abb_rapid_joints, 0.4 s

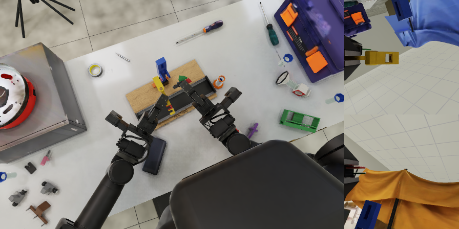R joints 19 -24 35 -106 -87 -21 36, 353 -70 256, 82 42 39, 45 -6 -89, 18. L joints 4 41 -45 -107 94 -3 -37, 332 14 256, 52 -79 32, -43 8 90, 6. Camera 158 49 893, 18 -7 -98, -36 -93 0
T_ROB_R: MoveAbsJ [19.2,-23.5,34.7,-106.0,-86.7,-21.4,36.3], vmax, fine, tool0;
T_ROB_R: g_MoveTo 17.8;
T_ROB_L: MoveAbsJ [3.8,41.1,-44.8,-107.2,94.4,-2.9,-37.1], vmax, fine, tool0;
T_ROB_L: g_MoveTo 6.0;

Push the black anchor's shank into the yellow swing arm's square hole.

T_ROB_R: MoveAbsJ [15.3,-21.1,35.7,-108.7,-83.9,-21.1,27.5], vmax, fine, tool0;
T_ROB_R: g_MoveTo 0.0;
T_ROB_L: MoveAbsJ [3.6,41.1,-44.8,-107.2,94.5,-2.8,-37.0], vmax, fine, tool0;
T_ROB_L: g_MoveTo 0.0;
